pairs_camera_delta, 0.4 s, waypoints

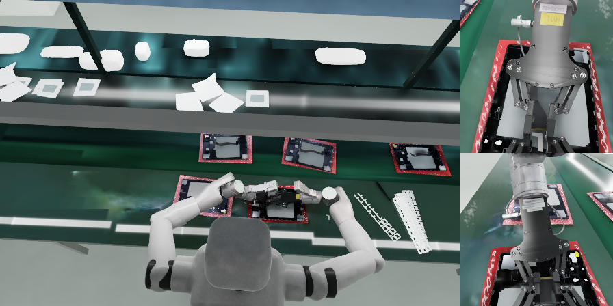R 208 217 1327, -94 8 33, 10 -86 50, 17. L 191 232 1356, 71 30 64, 8 87 -49, 21. Camera 1317, 2 -50 -87

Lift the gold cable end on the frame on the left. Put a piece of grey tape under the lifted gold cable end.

R: position x=+0 y=+0 z=+0 grip=-3 | L: position x=-2 y=-2 z=-3 rotation rx=-0.1 ry=-0.2 rz=+0.0 grip=+1
